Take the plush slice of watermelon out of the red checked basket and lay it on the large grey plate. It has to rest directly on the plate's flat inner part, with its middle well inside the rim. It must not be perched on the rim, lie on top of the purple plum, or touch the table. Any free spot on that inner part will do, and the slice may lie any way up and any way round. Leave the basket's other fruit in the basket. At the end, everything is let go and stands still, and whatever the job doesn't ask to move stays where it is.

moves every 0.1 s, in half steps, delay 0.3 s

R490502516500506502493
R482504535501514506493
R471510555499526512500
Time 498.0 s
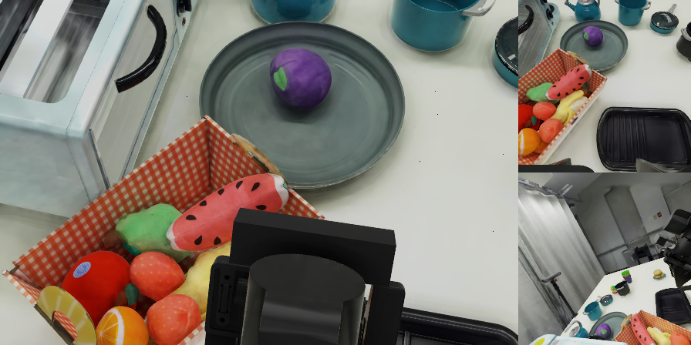C558 R503643301512567573599500483073

R465522570498536516500
R465534572496546518500
R468536569497552520500
R471534565499556520500
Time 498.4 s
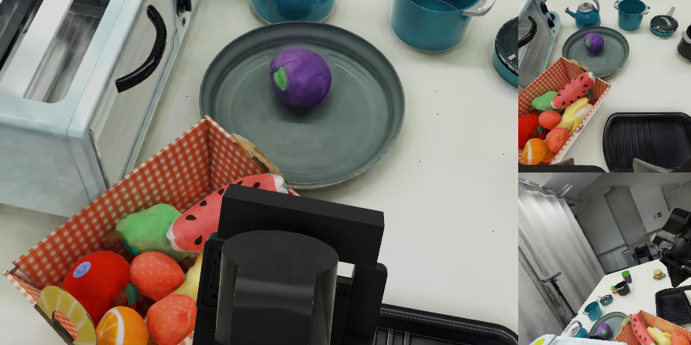C558 R498641308514566574597505477066

R474534562499558520500
R474536560499558520500
R473544553497558522500
R473554547493558521500
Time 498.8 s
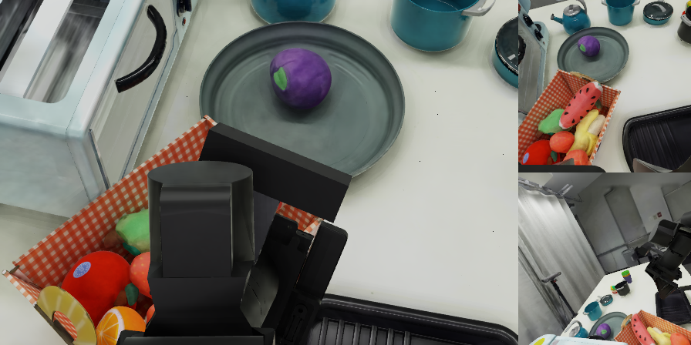C558 R492645319523568570589514457066

R474560541489558522500
R474566541487556520500
R478570534487552520500
R486564517487542513500
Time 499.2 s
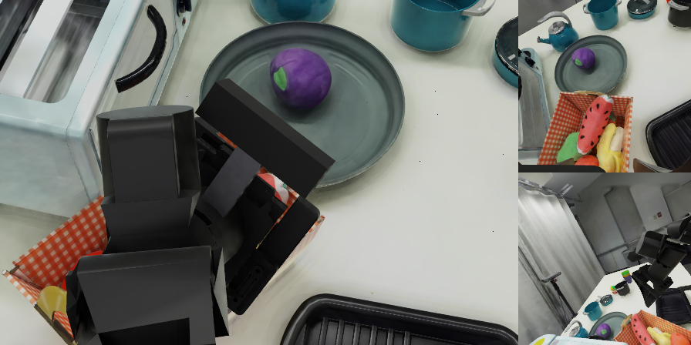C558 R486647331532568566573526437066

R490564508485536511500
R494558507486530507500
R494556509487526505500
R495556505487520503500
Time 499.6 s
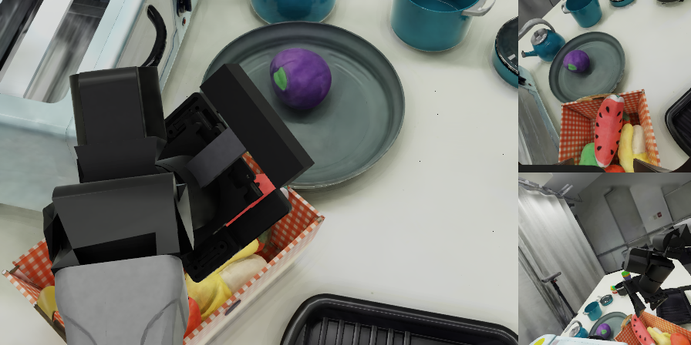C558 R483652338538572558556532424066

R495552497485516501500
R497550493485512501500
R499548494486510499500
R501550496486510499500
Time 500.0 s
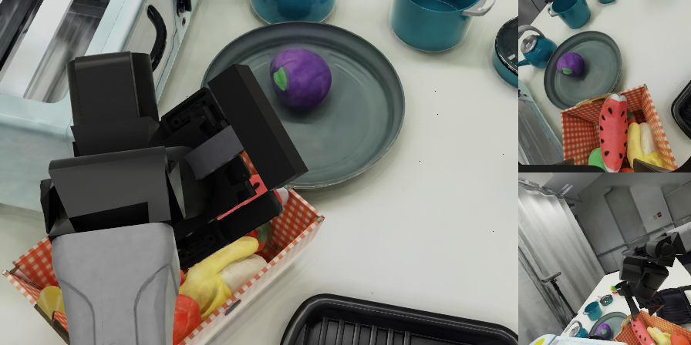C558 R482655342540573555547535419066

R502554498486510499500
R504554499486510499500
R504550493484508498500
R504544491486506499500
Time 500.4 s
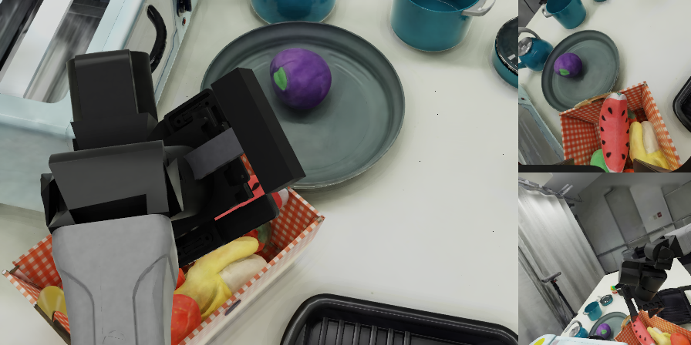C558 R482656343541574554543536417066

R505538487486504497500
R505538487486504497500
R505538487486504497500
R505538487486504497500
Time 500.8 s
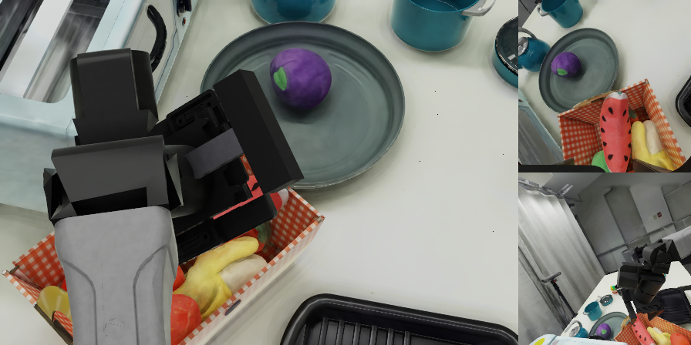C558 R482658344541574553542536417066

R505536487486504497500
R505528489488502497500
R504514493494502499500
hold
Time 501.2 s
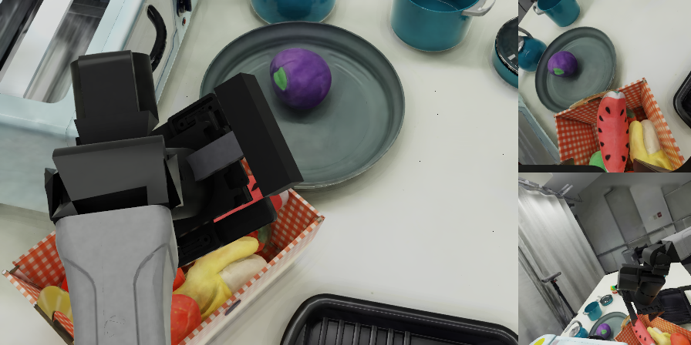C558 R482661343542576550541533415066

R500496502
R500496502
R500496502
R498496502
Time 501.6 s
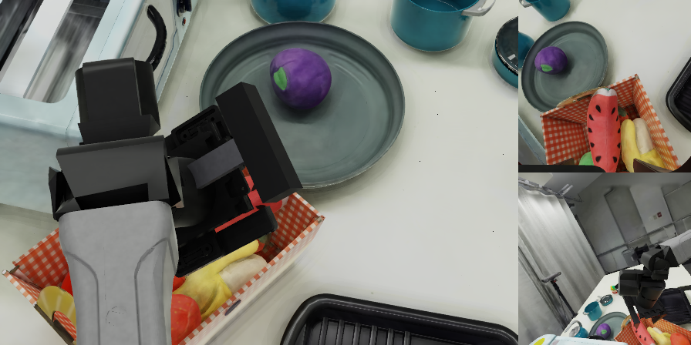C558 R482663342543577547540530413066

R498496502
R500496502
R500496502
R500496502
R500496502
R509518512500498500500
R517538522498498502500
R517542524
R518554527495496503500
R521556525495496503500
R517552524495496503500
R514548522495494505500
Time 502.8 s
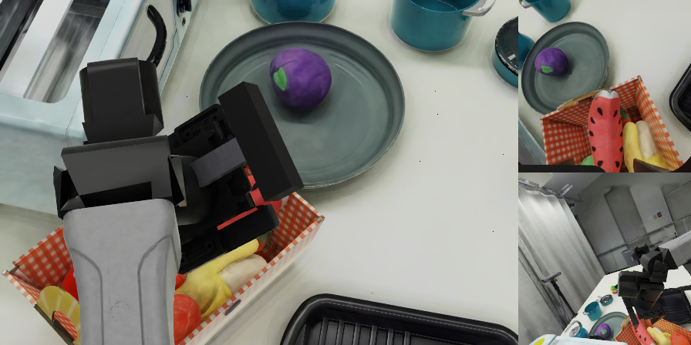C558 R484666344544577546540530413066

R508546518495494505500
R506540518497494505500
R506534518499494506500
R506534518499494506500
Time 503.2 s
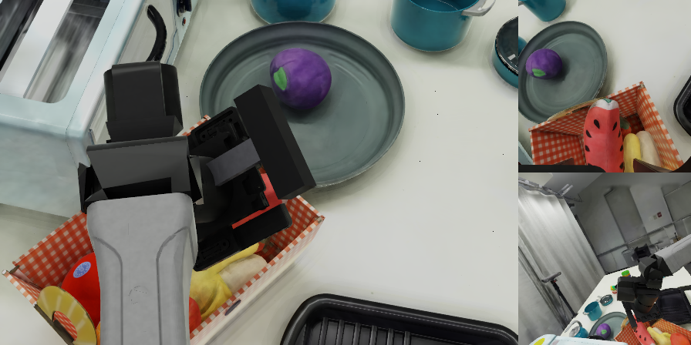C558 R486670346544578545540528413066

R508538518499494506500
R507540514497494503500
R504536511497494503500
R503532507495494505500
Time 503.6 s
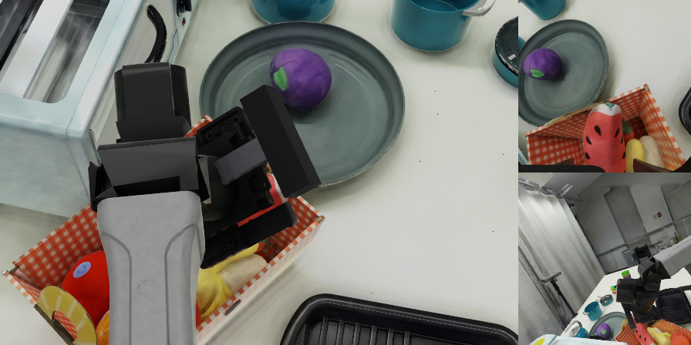C558 R487672348544577546540529413066

R501530504495496505500
R501530504495496505500
R501528504495496505500
R502522502497496503500
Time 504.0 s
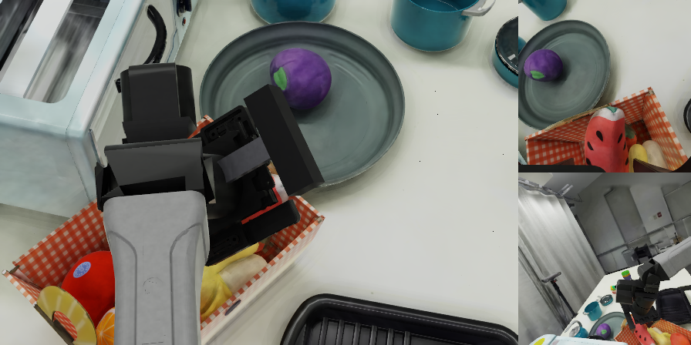C558 R488673349544577546540529413066

R500514502
R498506500
hold
hold
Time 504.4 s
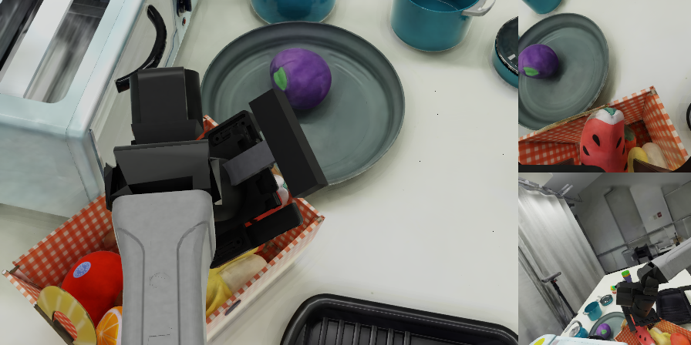C558 R488676349542579545541528413066

hold
hold
hold
hold
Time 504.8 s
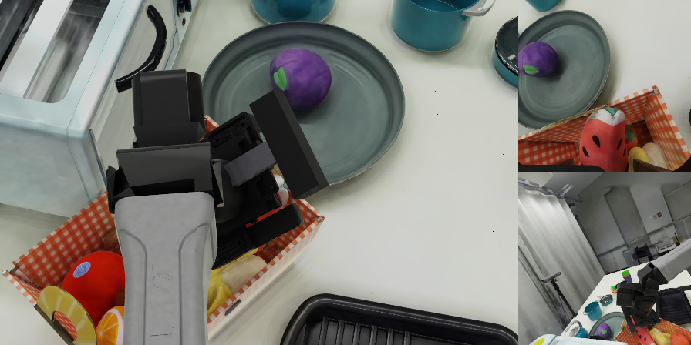C558 R488677350541579546541529414066

hold
R500496498
R500496500
R500496500500500500460
R500496500500500500460
R500496500500500500460
R500496500500500500460
R500496500500500500460
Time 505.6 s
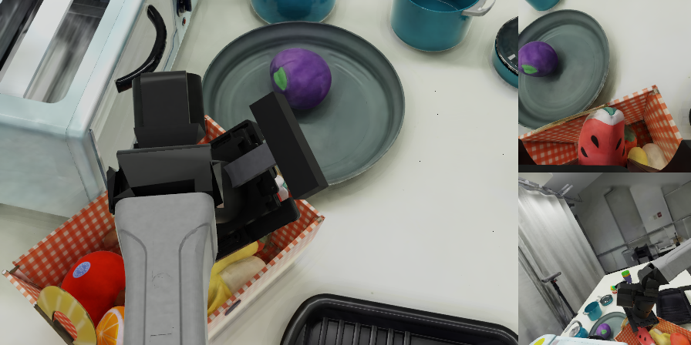C558 R488677350541579546541528413042

R500496500500500500460
R499476494
R498454489
R498420483501496496490
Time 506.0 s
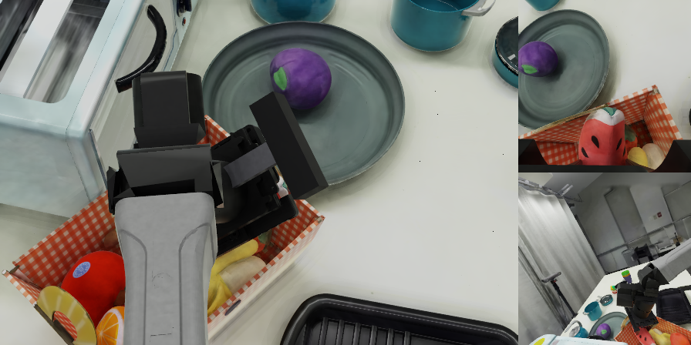C558 R488677350541579546541528413041

R498388481504492493490
R515376489507480485490
R536368496509472478490
R555382511511464472490
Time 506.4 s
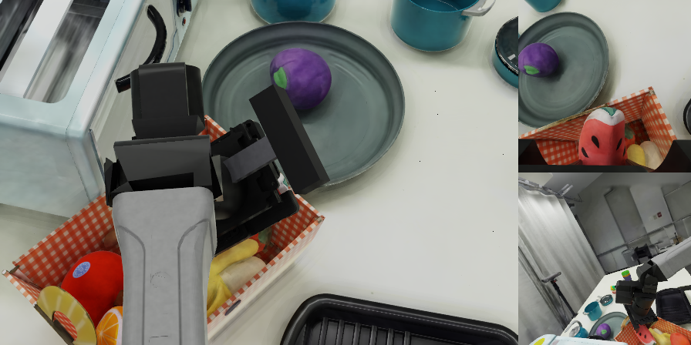C558 R488672349541579545542527414041

R572400527513462470490
R560430524510472476490
R559440540514470476490
R553440555518464475490
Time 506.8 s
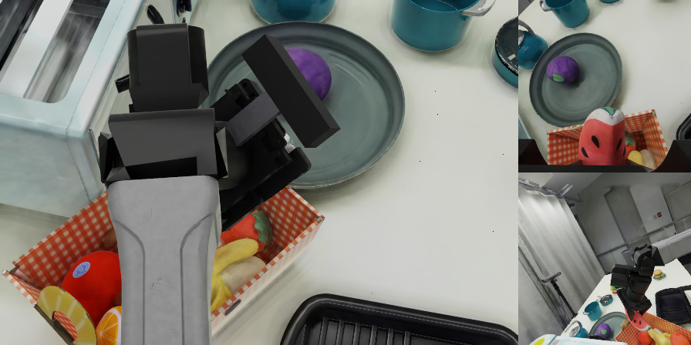C558 R494658350542574552558523422041

R537446552519470482490
R550458561519470480490
R556470570518468477490
R546478566517472479490
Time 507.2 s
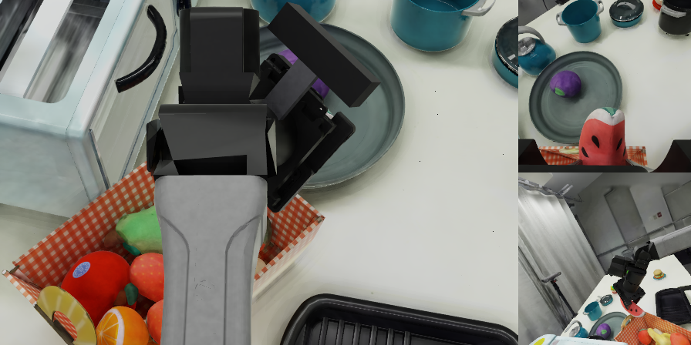C558 R503654353541569559570517431041

R549502575515474481490
R546524576512476482490
R543534580510476484490
R536548576509484488490
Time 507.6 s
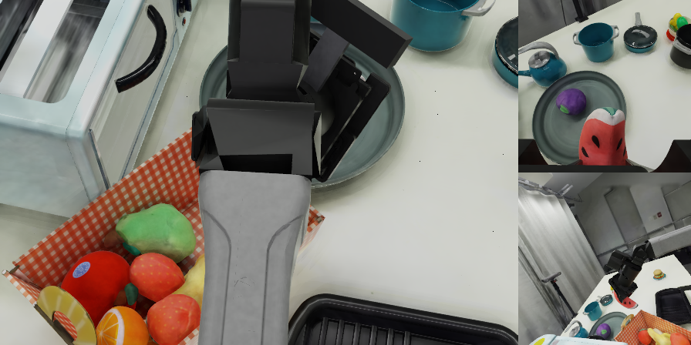C558 R511651359539563567580514441041

R526550574510490492490
R517546570512494494490
R510528556513496497490
R506522546511496498490
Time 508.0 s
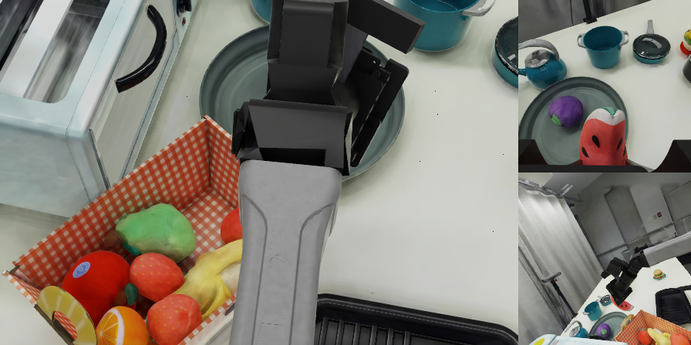C558 R517661368537561570585509448041

R505516542513498499490
R504518544513500499490
R504524538511500498490
R502524535509500498490
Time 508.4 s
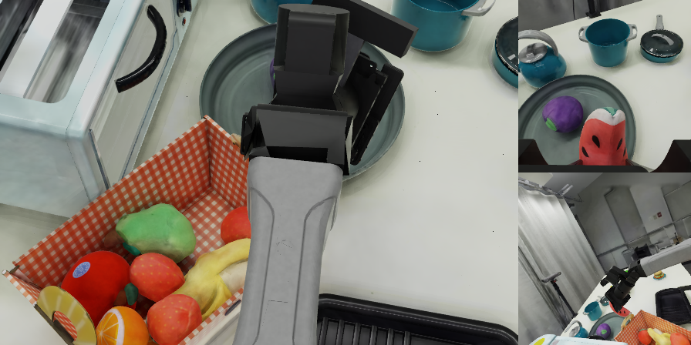C558 R517667373535560572586509450041

R501518531509500498490
R499514531509500498490
R497510530509500498490
R497510530509500498490
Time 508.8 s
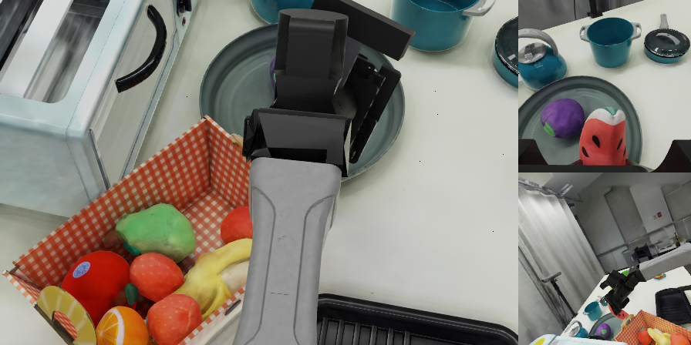C558 R517672376535560572586509450041

R498510528509500498490
R499508524509500498490
R499504522509500498490
R499502520507500497490
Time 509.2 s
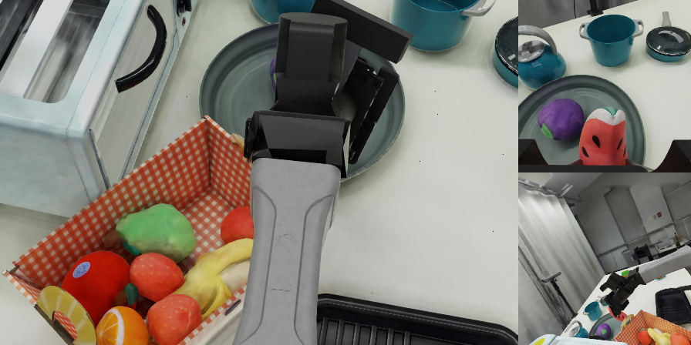C558 R517674377535560572586510450041

R498504518507500497490
R498504518
R498504516
R499506514
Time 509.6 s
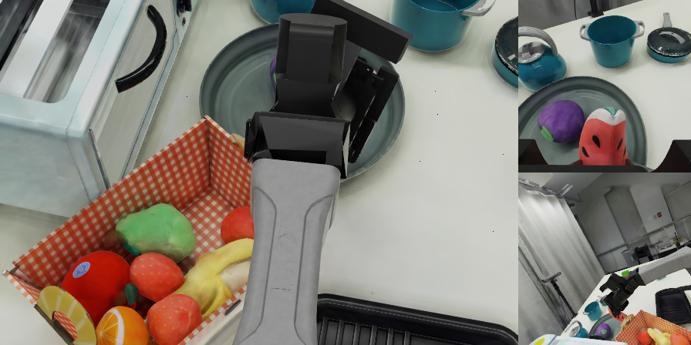C558 R517674378536559573586510450041

R500504510
R499500506
R497492503
R497490503
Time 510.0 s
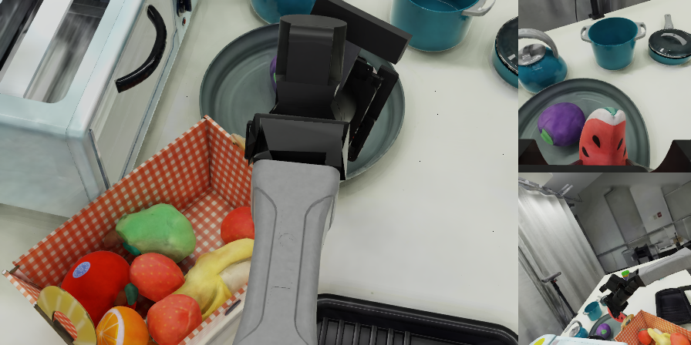C558 R518675380536558574586510450041

R498490502
R498492500
R496496499
R497498497
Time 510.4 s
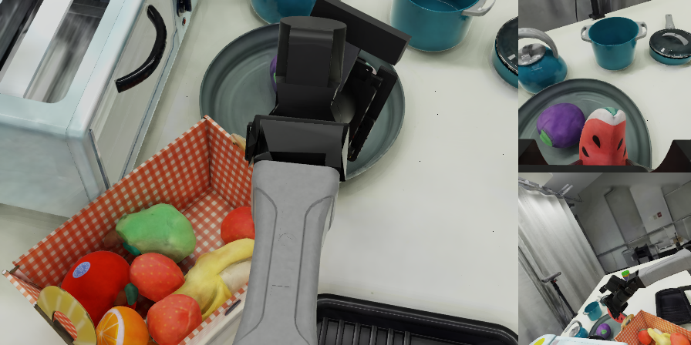C558 R518675380536557574586511450041

hold
hold
hold
R503498497
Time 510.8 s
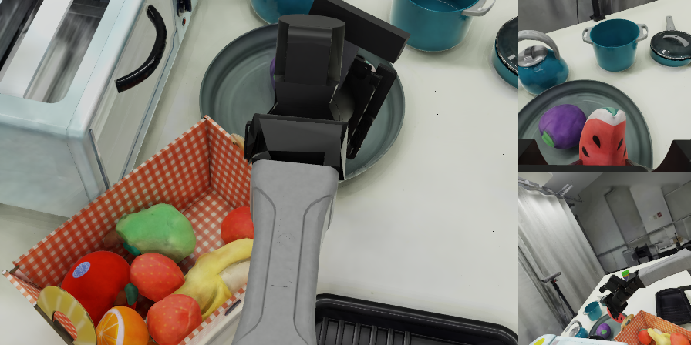C558 R517675380535557575586511451041

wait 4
R502516509
R502530519502498500490
R503532521
R502544525
R502550525500496500490
R503546523
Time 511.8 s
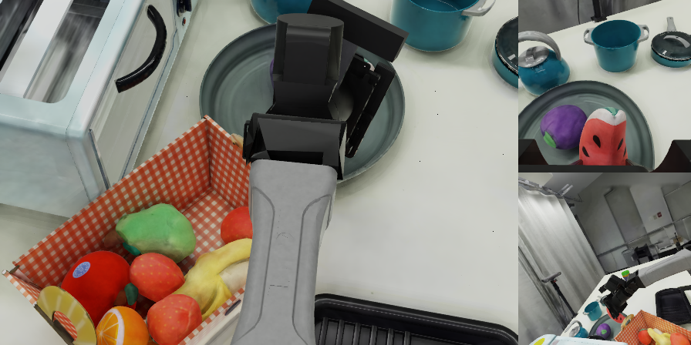C558 R517675381535556575586511451041

R501540521
R501530521
R501526521
R502528519
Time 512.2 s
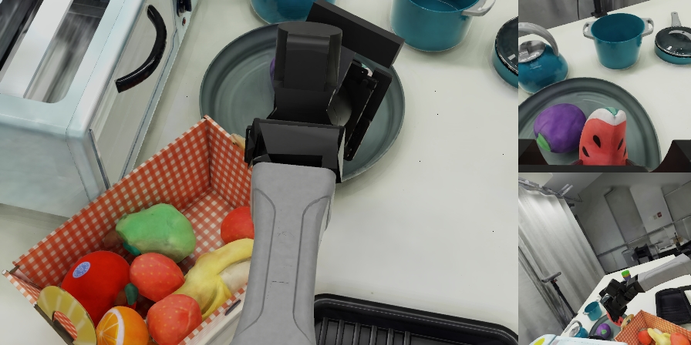C558 R517681383535556575587510451041

R502532517
R501534515
R501530513
R502524511
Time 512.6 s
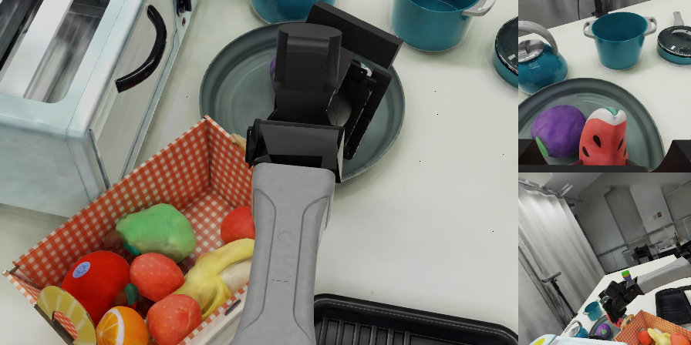C558 R518682385536555575587510451041

R500518508
R500518508
R500518508
R500518508
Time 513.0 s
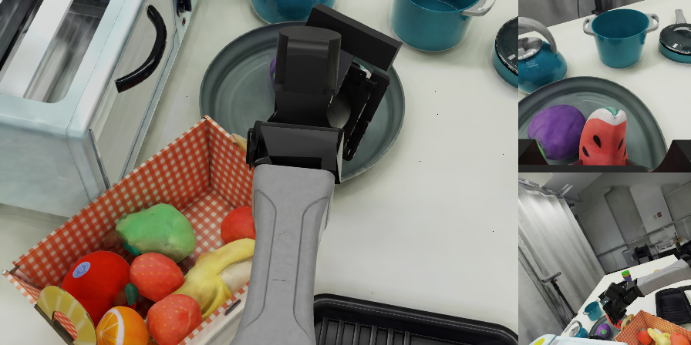C558 R518683386536555575587510451041

R501518504
R502516502
R500508502
hold
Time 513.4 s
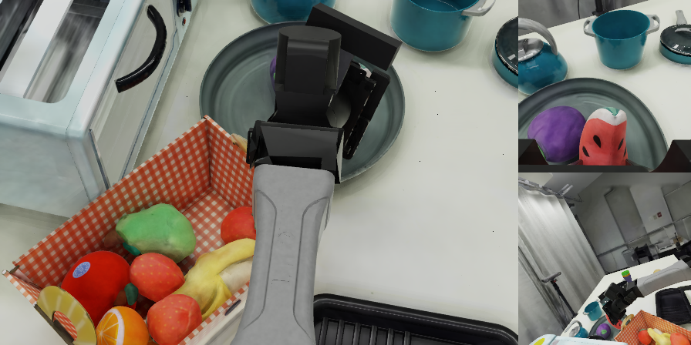C558 R518685386536555575587510451041

R498502502502496502534
R498502500500498502534
R498502500500498500533
R499506496498500500512
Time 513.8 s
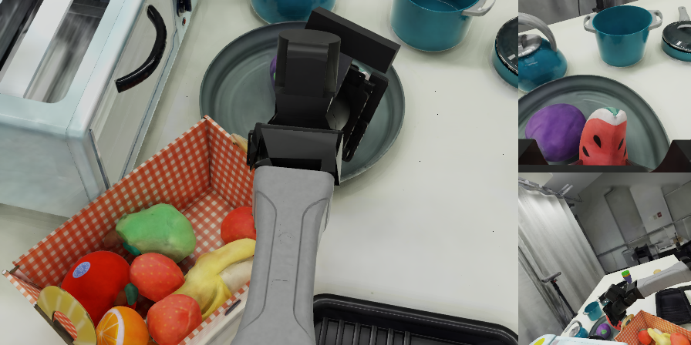C558 R517685387535555576587511452042

R501504496
R501506494
R501506494
R500490490
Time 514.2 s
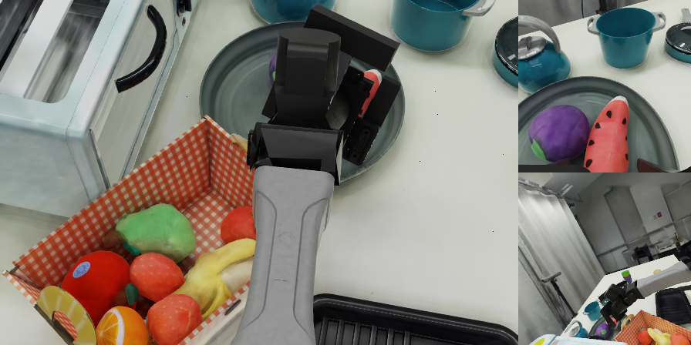C558 R517685387534555577588512453075

R499466487
R496430474
R494394464
R492352453506500499500
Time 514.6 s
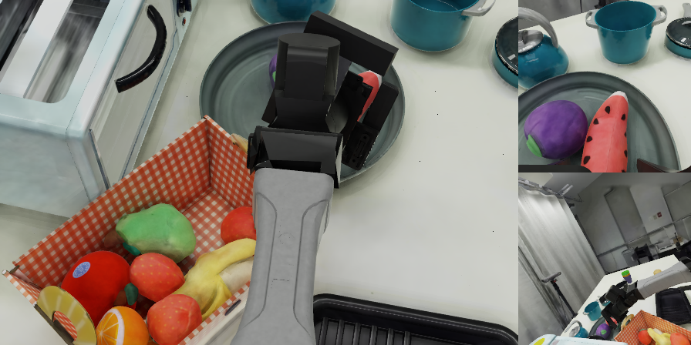C558 R517688386534557575588511453075

R497352469511500498500
R495344460511500498500
R494372455506500499500
R490398444
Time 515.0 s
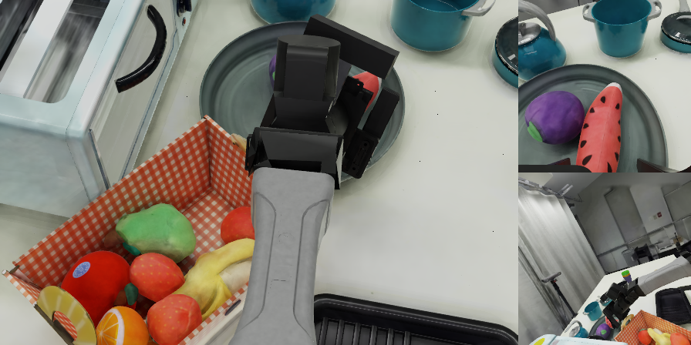C558 R516679381533558575588510453075

R494428455
R495450466
R498466475
R497472477
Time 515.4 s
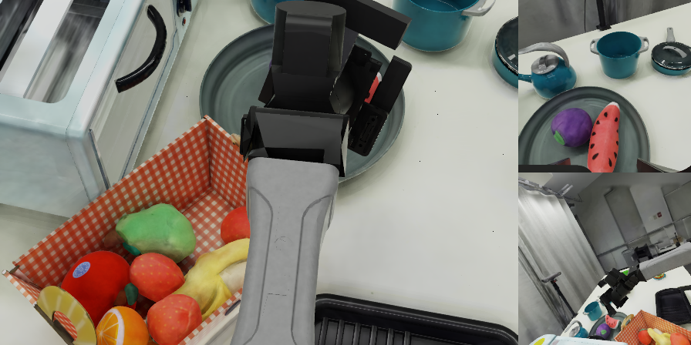C558 R516665378534554577588512453075

R497470479
R498468481
R500466484
R498466489
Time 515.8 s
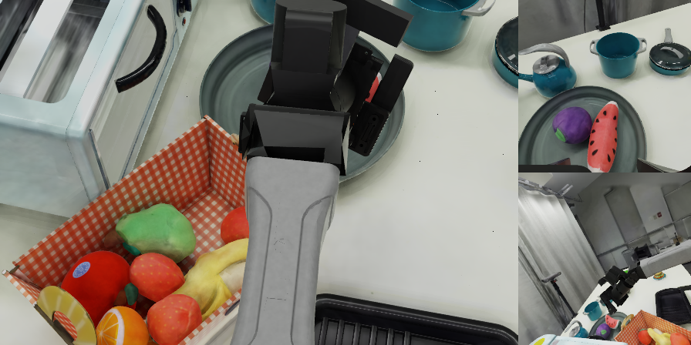C558 R516665377534556576588511453075

R499476496
R500492500
R500508500
R502512502
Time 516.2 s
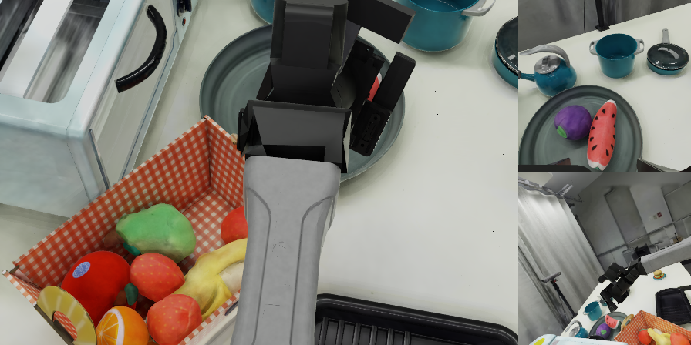C558 R516660375534555576588511453075

R502512502
R502512502
R502510502
R500510502
R502510502
R502510502
R502510502
R500510502
R500510502
R500510502
R502510502
R502510502
R502508502
R500508502
R500508502
R500508502
R502506502
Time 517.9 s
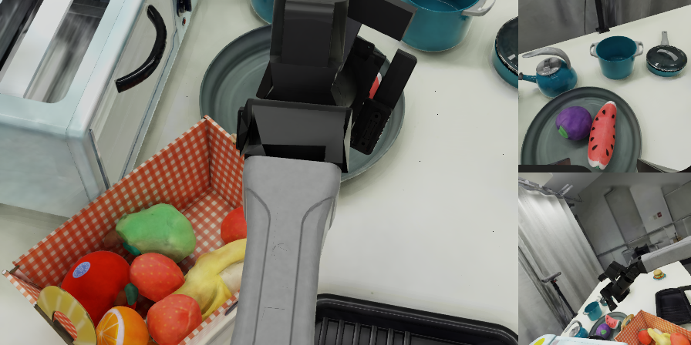C558 R515660374534555576588511453075

done
